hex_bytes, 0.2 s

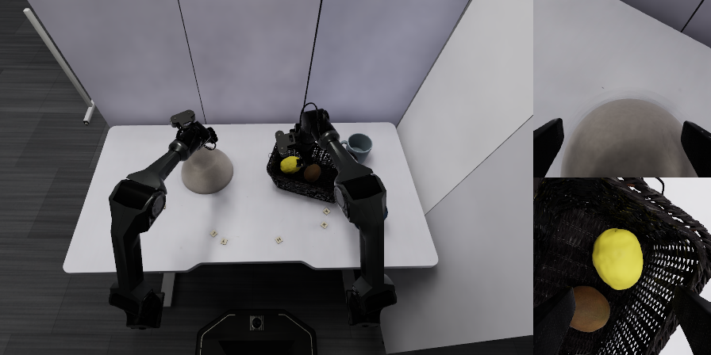R 107 824 612, -15 97 20, -19 -23 96, 82. L -254 828 650, -30 84 45, 85 3 52, 99. Camera 946, 0 85 53, 100 0 0

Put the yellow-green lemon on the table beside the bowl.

7FD8038038008008003107C774E7C575B752A30000
